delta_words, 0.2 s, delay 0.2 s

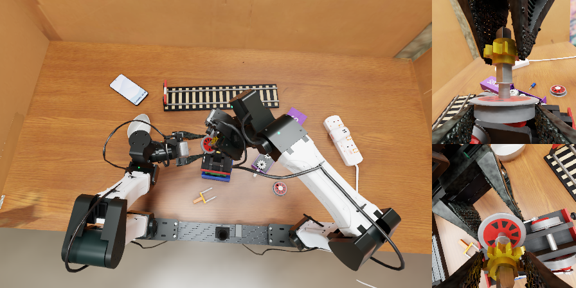R 11 654 219, -57 81 14, 42 13 90, 33. L -30 703 224, 99 3 16, 15 23 -96, 47. Camera 901, 1 95 31, 100 -1 0

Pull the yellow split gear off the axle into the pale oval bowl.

R left 1 up 7 tipaway 1 tipleft 1 close 18 L left 1 down 5 away 2 tipnear 1 ccw 1 close 17
